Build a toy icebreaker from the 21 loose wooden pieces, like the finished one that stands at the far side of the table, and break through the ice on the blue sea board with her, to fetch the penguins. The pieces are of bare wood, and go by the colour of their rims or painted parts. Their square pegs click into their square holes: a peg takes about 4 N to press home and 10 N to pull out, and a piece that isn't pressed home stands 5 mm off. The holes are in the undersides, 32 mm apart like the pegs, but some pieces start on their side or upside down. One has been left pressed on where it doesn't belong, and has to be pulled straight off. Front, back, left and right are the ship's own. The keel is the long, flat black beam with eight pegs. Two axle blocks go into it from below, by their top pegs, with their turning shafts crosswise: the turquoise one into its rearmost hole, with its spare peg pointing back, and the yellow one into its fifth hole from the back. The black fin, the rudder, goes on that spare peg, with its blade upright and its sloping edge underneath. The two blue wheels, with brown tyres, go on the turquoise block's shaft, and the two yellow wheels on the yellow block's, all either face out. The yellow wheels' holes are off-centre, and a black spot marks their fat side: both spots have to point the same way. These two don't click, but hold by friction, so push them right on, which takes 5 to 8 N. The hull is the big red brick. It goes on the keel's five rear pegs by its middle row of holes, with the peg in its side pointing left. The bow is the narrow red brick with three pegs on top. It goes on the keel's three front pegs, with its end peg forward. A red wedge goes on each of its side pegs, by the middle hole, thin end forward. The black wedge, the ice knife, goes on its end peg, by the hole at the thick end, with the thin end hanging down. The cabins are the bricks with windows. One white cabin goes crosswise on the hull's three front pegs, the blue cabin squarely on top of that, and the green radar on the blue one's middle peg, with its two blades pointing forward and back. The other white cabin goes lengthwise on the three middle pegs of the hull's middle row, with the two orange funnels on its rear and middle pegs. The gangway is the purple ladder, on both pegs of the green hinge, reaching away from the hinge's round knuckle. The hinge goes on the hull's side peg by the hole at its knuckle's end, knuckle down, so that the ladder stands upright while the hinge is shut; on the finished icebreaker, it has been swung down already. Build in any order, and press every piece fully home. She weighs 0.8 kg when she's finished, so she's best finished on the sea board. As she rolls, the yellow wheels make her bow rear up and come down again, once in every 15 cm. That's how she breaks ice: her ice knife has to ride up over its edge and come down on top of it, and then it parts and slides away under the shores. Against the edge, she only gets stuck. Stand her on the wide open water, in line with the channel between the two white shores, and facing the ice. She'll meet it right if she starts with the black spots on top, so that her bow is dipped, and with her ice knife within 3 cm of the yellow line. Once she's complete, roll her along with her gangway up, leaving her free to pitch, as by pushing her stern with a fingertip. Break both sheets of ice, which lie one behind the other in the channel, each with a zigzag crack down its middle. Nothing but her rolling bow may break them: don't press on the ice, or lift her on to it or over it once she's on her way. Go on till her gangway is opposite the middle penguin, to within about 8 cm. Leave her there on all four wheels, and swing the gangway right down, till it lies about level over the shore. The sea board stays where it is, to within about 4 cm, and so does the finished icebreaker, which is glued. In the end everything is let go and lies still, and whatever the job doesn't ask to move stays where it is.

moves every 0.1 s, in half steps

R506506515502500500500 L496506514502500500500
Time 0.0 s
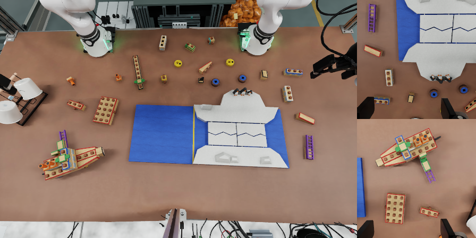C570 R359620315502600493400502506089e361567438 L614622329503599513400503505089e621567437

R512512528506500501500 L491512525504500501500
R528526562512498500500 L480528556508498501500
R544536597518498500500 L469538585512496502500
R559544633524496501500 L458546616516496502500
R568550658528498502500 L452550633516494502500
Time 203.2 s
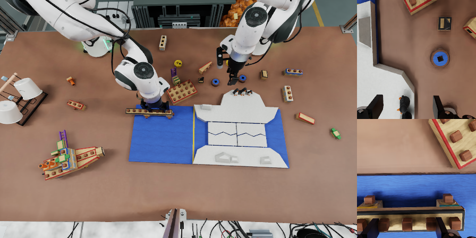C570 R466718339500600498600500497077e381591401 L560693374500600500503500600069e615565461

R500536500
R500536500
R500536500
R500520500
R500504500
R500504500
R500504500
R500504500
R500504500
R500504500
R500504500
R500504500
R500504500
R500504500
R500504500
R500504500
R500504500
R500504500
R500504500
R500504500
R500490500
R500474500500502500490
R501458496500510500490
R501444494498518500490
R502442488500538500490
R502444488500554500490
R502452486502572500490
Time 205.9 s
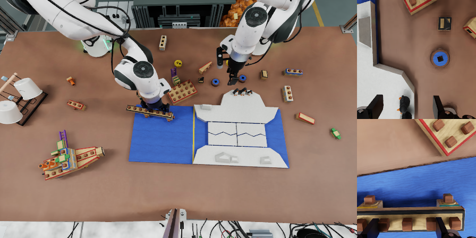C570 R467715336501600496597498477077e381591402 L560693374500600500503500600069e615565461

R502460484504582501490
R502464482506588499490
R503464480506592499490
R505464480506592499490
R507466481506594499490
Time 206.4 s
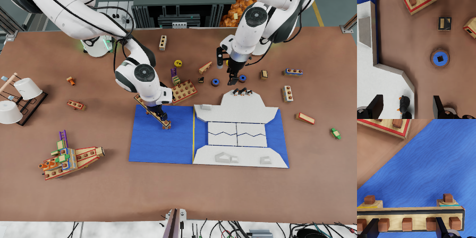C570 R467714332499600496569498428077e385592402 L560693374500600500503500600069e615565461

R509468481506592499490
R511472479506592497490
R513474480506594497490
R515476478506594497490
R515476478508594497490
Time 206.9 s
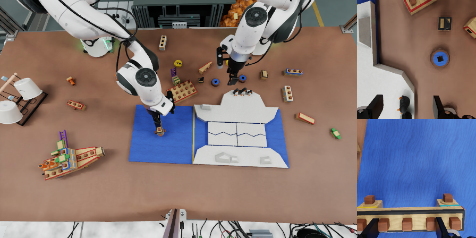C570 R467713327498600496522497402077e389593403 L560693374500600500503500600069e615565461

R517476478509592495490
R519476478509592495490
R517476478507594495490
R519474478507594495490
R519474478507594495490
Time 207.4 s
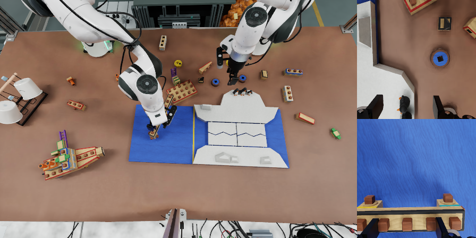C570 R468713322498600497456497410077e393597402 L560693374500600500503500600069e615565461

R519474480509592495490
R519474480509592495490
R519474478509592495490
R521474479509594495490
R521474479507592495490
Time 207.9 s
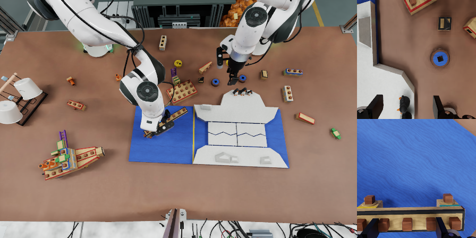C570 R469712317498600499416498446077e396600401 L560693374500600500503500600069e615565461

R523474479507590495490
R523478481507580495490
R520480485509572495490
R520492488509554495490
R517504492507540495490
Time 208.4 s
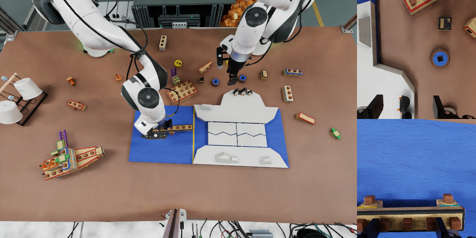C570 R470713313498600500400498494077e400604400 L560693374500600500503500600069e615565461

R516518498507524495490
R518526502507514495490
R520520503505508493490
R520512499505504493490
R520508501505504493490
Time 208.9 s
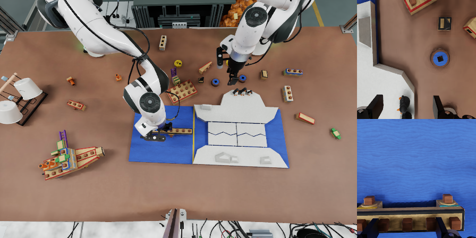C570 R469718313496600501400496503077e401607399 L560693374500600500503500600069e615565461

R520508501505502493490
R520508501505502493490
R520508501505502493490
R520506501505502493490
R520506501505502493490
R520506501505502493490
R520506501505502493490
R520508501505502493490
R520506501505502493490
R520506501505502493490
R520506501505502493490
R520506501505502493490
R520506501505502493490
R520506501505502493490
R512504502503502494490
R504502501502500498490
R504502501502500498514
R504502501502500498509
R504502501502502498509
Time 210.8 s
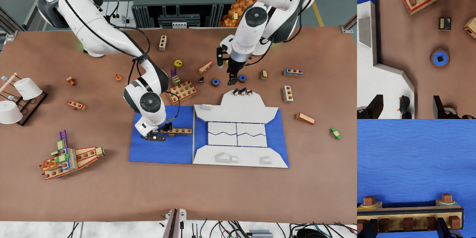C570 R469719313496600501400496503084e402608399 L560693374500600500503500600069e615565461

R504500501502502498505
R508492499
R510488499
R508488501
R506490501
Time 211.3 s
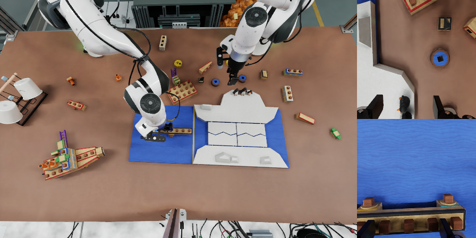C570 R469719312496600501400496504086e402608399 L560693374500600500503500600069e615565461

R502492500
R500496502
R497498504
R497498504
R497498504
R497482504
R499466504
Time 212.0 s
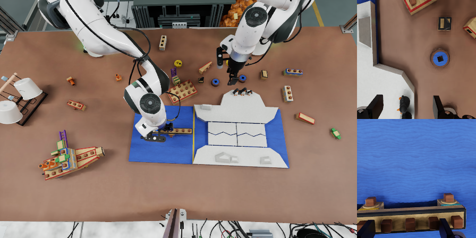C570 R470718312497600501400497504086e402608399 L560693374500600500503500600069e615565461

R500450502500492500500
R500436502500486500500
R497444504502468498500
R495456505502454498500
R497470508502434498500
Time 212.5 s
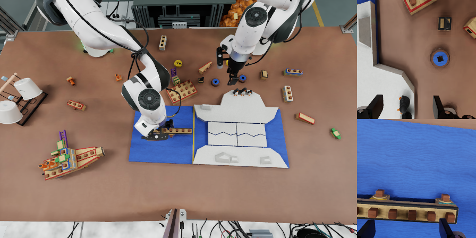C570 R471709312497600501401497488086e401606400 L560693374500600500503500600069e615565461

R497480508502422498500
R493482505502412498500
R490482503500408500500
R488478500500406500500
R488476500498406500500
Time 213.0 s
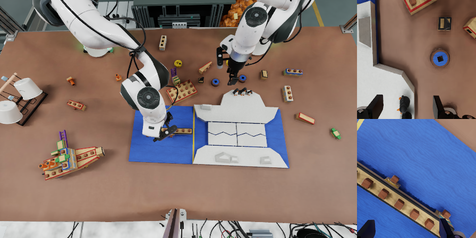C570 R472707312499600502422501438086e399605399 L560693374500600500503500600069e615565461

R488476502498406500500
R488476502498406502500
R487476504498408502471
R487478506496410501471
R487480506496422501472
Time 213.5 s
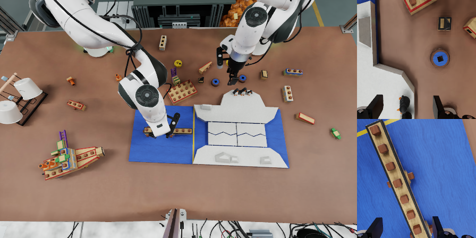C570 R473705312500600502463502407069e397604398 L560693374500600500503500600069e615565461

R487482506496432501488
R485484508496450501500
R485486508496462501500
R485488506496476503500
R487490506496484503500
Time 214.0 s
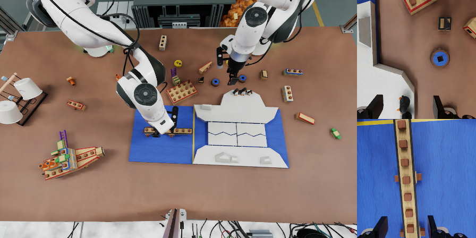C570 R472703312501600502493502400057e395603398 L560693374500600500503500600069e615565461

R487492506496490503500
R487492506496492503500
R485492506496494503500
R485492506496494503500
R489492507
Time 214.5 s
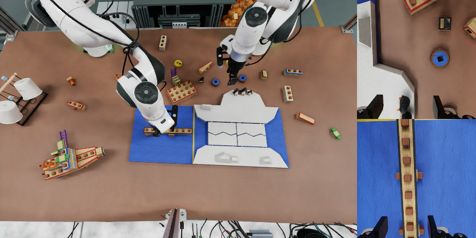C570 R472703312499600501496501400057e394603398 L560693374500600500503500600069e615565461

R494494503
R498498500
hold
R503504496
R503504496
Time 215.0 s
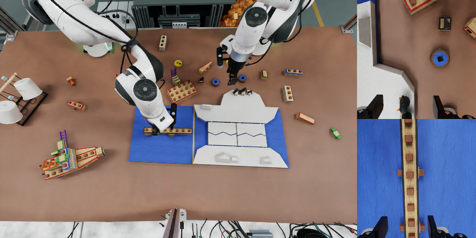C570 R470702313499600500498500400057e393601399 L560693374500600500503500600069e615565461

R503502496
R503502496
R503500496
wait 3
R503518496
R502536498
R502558498
R500574498
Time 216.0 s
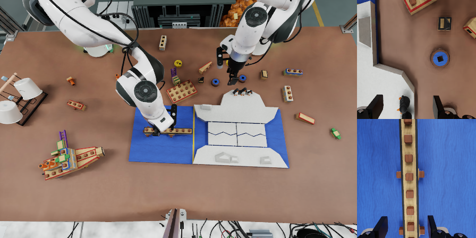C570 R471704313499600500498500400057e393601398 L560693374500600500503500600069e615565461

R500572498
R499564496
R499552496
R501540496
R500534498
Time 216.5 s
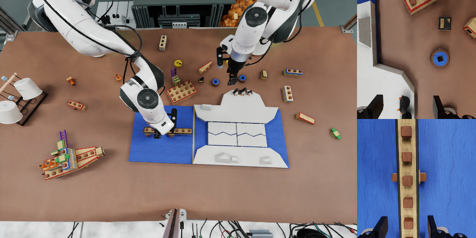C570 R471716313500600501499501400057e394606395 L560693374500600500503500600069e615565461

R500524498
R500524498
R498524498
R498526498
R498528498
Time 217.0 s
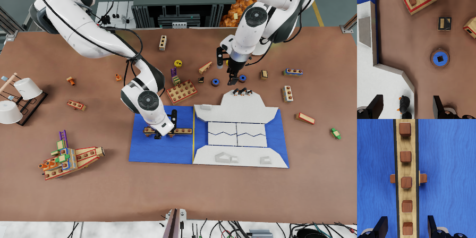C570 R471718313500600501498501400057e394607395 L560693374500600500503500600069e615565461

R500524498
R500518498
R500512498
R500508498
R500508498
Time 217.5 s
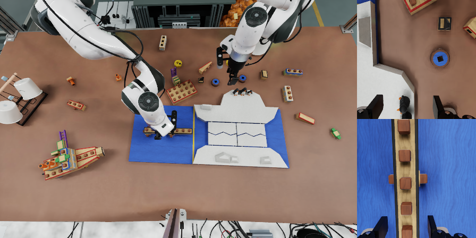C570 R471721313500600501498501400057e395608394 L560693374500600500503500600069e615565461

R500508498
R500506498
hold
hold
hold
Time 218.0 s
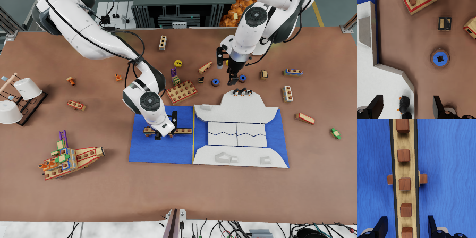C570 R471722313499600500497500400057e395608395 L560693374500600500503500600069e615565461

hold
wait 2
R502498498502498498460
R502498500502498498460
R502500500502498498460
R500500502502498500460
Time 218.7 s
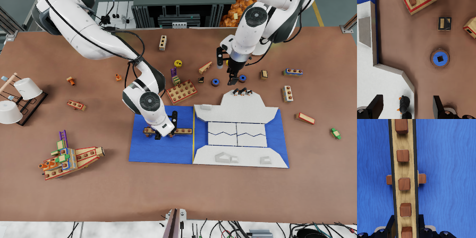C570 R471721312499600499497499400032e395608395 L560693374500600500503500600069e615565461

R500502502502498500468
R500502502502498500468
R500502502502498500468
hold
hold
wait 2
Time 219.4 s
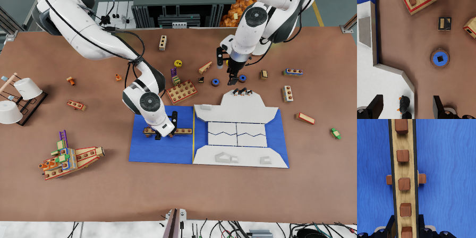C570 R471721312499600500498500400031e395609394 L560693374500600500503500600069e615565461

R499502504
R499502504
R499502504
R499502504
R499484504 L498502502500492502488
R499468504500502500490 L496504503500482502488
R495450507500516500490 L491508507501462506489
